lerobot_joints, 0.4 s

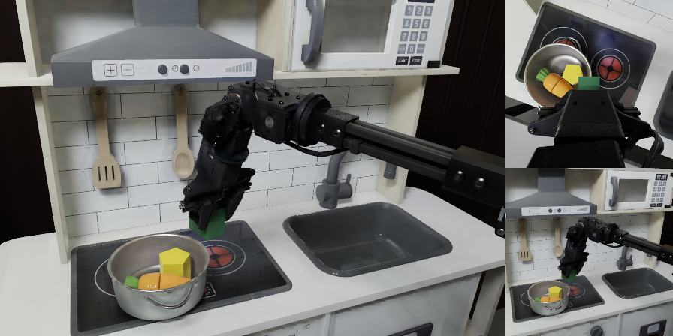R joints 25 -2 -3 -3 74 8, 315 138 112, 33 10 -94, 31 -95 0, 26. Camera -101 287 351, 83 -40 -38, -42 -91 4
{"j1.pos": 25.3, "j2.pos": -1.5, "j3.pos": -3.1, "j4.pos": -3.1, "j5.pos": 74.5, "j6.pos": 7.6, "grip.pos": 50}

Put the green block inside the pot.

{"j1.pos": 30.0, "j2.pos": 2.9, "j3.pos": -6.9, "j4.pos": -8.5, "j5.pos": 75.7, "j6.pos": 21.4, "grip.pos": 0}
